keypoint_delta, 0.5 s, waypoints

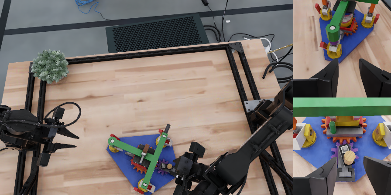R 82 796 98, -61 75 27, 40 0 92, 33. L -249 718 167, 79 60 -11, -14 0 -99, 23. Camera 884, -1 91 41, 100 2 0

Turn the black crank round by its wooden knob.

R489515503498501498503501506 L500500500501500504499500496
